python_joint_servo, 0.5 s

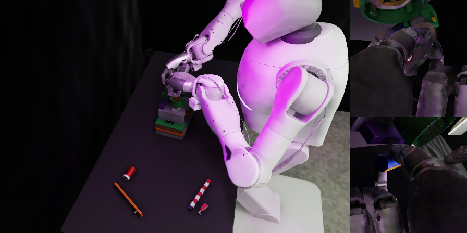R joints 95 -49 -24 107 -64 -23 -21, 467 -46 180, 10 60 -79, -99 13 -2, 15, tips -45 -82 197, -44 -104 196, -28 -77 98, -6 -78 91, 12 -85 82. L joints 34 -37 40 123 -145 26 -39, 446 31 220, 53 -16 -84, 85 1 53, 4, tips -41 90 190, -42 101 190, -26 79 99, -6 81 93, 13 87 83. Camera 227 890 994, 16 -67 -72, -97 -22 0
right.servo_j([1.654, -0.855, -0.420, 1.866, -1.116, -0.394, -0.364])
right.gripper.move(0.015)
right.move_thumb(-0.045, -0.082, 0.197)
right.move_index(-0.044, -0.104, 0.196)
right.move_middle(-0.028, -0.077, 0.098)
right.move_ring(-0.006, -0.078, 0.091)
right.move_little(0.012, -0.085, 0.082)
left.servo_j([0.585, -0.642, 0.694, 2.149, -2.526, 0.460, -0.679])
left.gripper.move(0.004)
left.move_thumb(-0.041, 0.090, 0.190)
left.move_index(-0.042, 0.101, 0.190)
left.move_middle(-0.026, 0.079, 0.099)
left.move_ring(-0.006, 0.081, 0.093)
left.move_little(0.013, 0.087, 0.083)

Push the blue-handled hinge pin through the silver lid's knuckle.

right.servo_j([1.690, -0.833, -0.465, 1.864, -1.089, -0.421, -0.358])
right.gripper.move(0.000)
right.move_thumb(-0.046, -0.082, 0.197)
left.gripper.move(0.000)
